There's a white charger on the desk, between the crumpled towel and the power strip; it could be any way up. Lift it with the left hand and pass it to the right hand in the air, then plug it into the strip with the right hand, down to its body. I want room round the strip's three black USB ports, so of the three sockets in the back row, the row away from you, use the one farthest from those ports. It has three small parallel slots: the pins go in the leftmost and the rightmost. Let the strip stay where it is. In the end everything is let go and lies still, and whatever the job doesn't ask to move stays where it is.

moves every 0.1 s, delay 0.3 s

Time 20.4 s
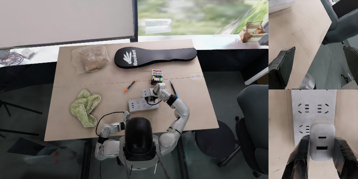C567 R529745335475597494484502599029e566699302 L510745296594526524535422449069e450742251

L498499505504491497500
L496497512507486496500
L495495516509483496500
L494495518510482495500
L494495517510483496500
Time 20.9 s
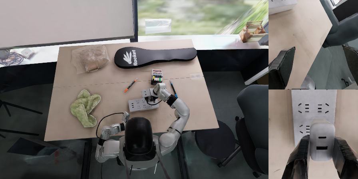C567 R529745335475597494484502599029e566699302 L510745296592524530537422450069e452743247

L497496511507489497500
L498496509506491498500
L498496508505491497500
L498496508506490497500
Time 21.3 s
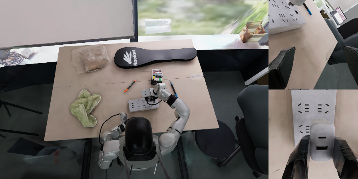C567 R529745335475597494484502599029e566699302 L507744302585516551543425451069e457743239

L499496506505493497500
L499496506505493497500e503497492
L499497506505491497500e505497491
L499497506505491497500
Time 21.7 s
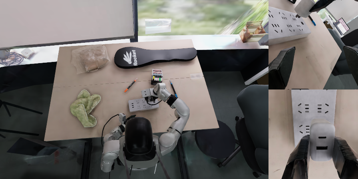C567 R529745335475597494484502599029e566699302 L506744304578510561548427452069e460742235

L501497504503495498500
L502498501
L503499499
L503498499
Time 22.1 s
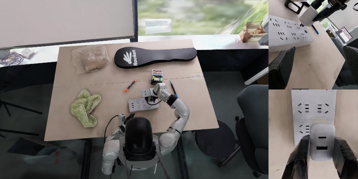C567 R529745335475597494484502599029e566699302 L504743306573506569550428453069e462741232

L503498499
L503498499
L502499499
hold
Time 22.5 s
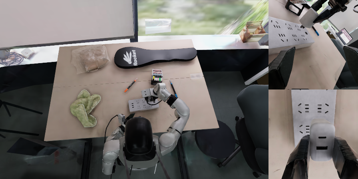C567 R529745335475597494484502599029e566699302 L504743307572505570551428453069e462741232

hold
hold
hold
hold
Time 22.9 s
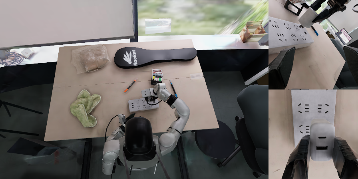C567 R529745335475597494484502599029e566699302 L505743307572504569550428452069e463741232

hold
R500500501501500499490
R501501502503500498490
R501501502503500498490
R501502501
R502503501
R502504501
R502504501e499495501
R502505501e499495501
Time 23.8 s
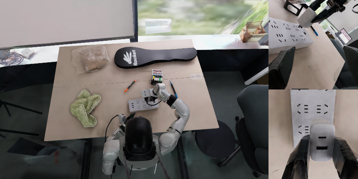C567 R529745336476597496483499599029e566698302 L505743307572504569550428452069e463741232

R501504499
R501503499
hold
hold
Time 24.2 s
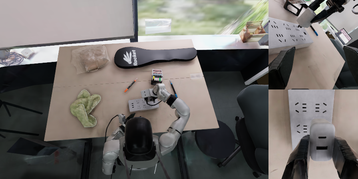C567 R529746336477597498483498599029e566697302 L505743307572504569550428452069e463741232

hold
R501501500
R501502501499501500490
R501503500
R500503500
R499503499
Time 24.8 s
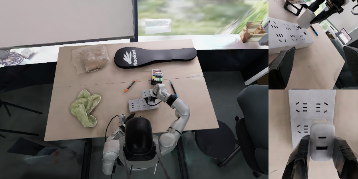C567 R529747336477597497483499599029e566697302 L505743307572504569550428452069e463741232

R499503498
R499504498
R499504498
R499504498
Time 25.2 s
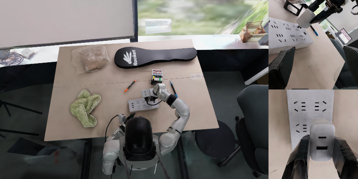C567 R530747336477597497484499599029e566697302 L505743307572504569550428452069e463741232

R499504498
R499504498
R499504498
R499503499e499497501
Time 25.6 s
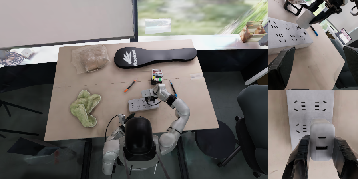C567 R530747336477597497485499599029e566698302 L505743307572504569550428452069e463741232

R498503498e499496501
R499503498
R500503499
R500503499
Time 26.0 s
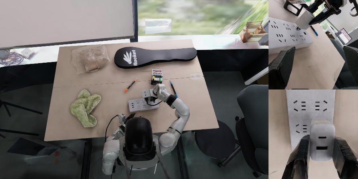C567 R530748336477597497485499599029e566698302 L505743307572504569550428452069e463741232

R500504499
R500507499
R500510499
R500500500
R500500500
R500497501
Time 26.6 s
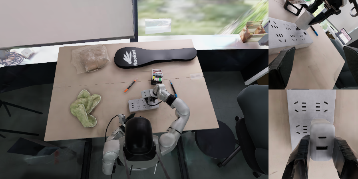C567 R529748336477597497484499599029e566697302 L505743307572504569550428452069e463741232

hold
hold
hold
R499500501501500500490
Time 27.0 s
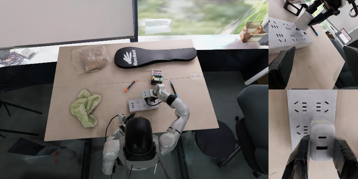C567 R529749336477597496484500599029e566697302 L505743307572504569550428452069e463741232

R499501502
R499504501
R499506500
R499506500
R500507500
R500508500
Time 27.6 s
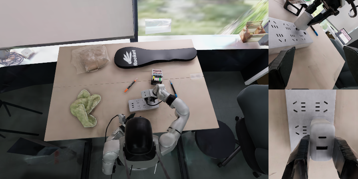C567 R529749336477597497484499599029e566697302 L505743307572504569550428452069e463741232

R500507500
R500506499
R500506499
R500505499
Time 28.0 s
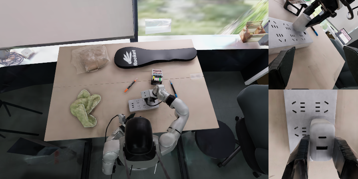C567 R529751336477597497484499599029e565698302 L505743307572504569550428452069e463741232

R500503499
R500503499
R500503499
R500503499
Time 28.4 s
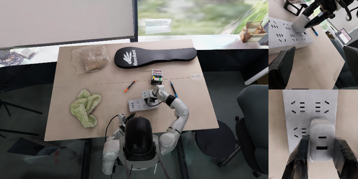C567 R529752336476597497484499599029e565699303 L505743307572504569550428452069e463741232

R500503499
R500503499
R500503499
R500503499500499499516
R500503499500499499516
R501502499500500499513
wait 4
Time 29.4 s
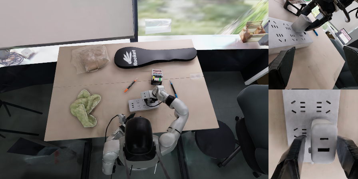C567 R529753336477597497484499599043e565700303 L505743307572504569550428452069e463741232

R502488501500500500514
R505478501500500500514
R507467501500500501508
R507461500
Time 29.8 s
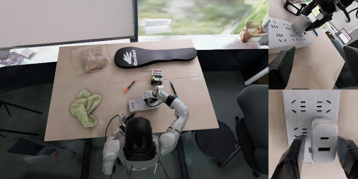C567 R529753336477597497484499599043e565699303 L505743307572504569550428452069e463741232

R504473499
R499488498
R498498498
R497498499
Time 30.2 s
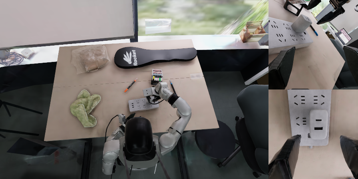C567 R533742337478598499485498599057e567694301 L505743307572504569550428452069e463741232

R497498499
R497498499
R498498500
hold
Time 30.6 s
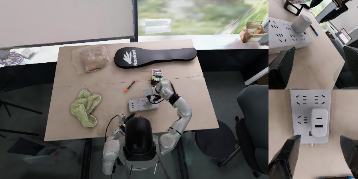C567 R533741337478598498484499599057e567693301 L505743307572504569550428452069e463741232

hold
hold
hold
hold
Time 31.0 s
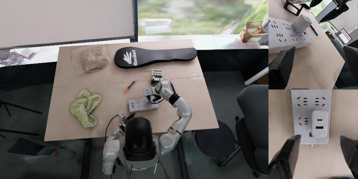C567 R533740337477597497484499599057e567693301 L505743307572504569550428452069e463741232

hold
hold
hold
hold
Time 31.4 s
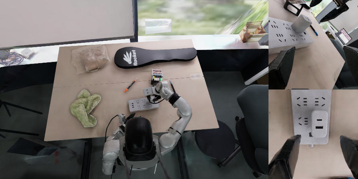C567 R533740337477597497484499599057e567693301 L505743307572504569550428452069e463741232

hold
hold
hold
hold
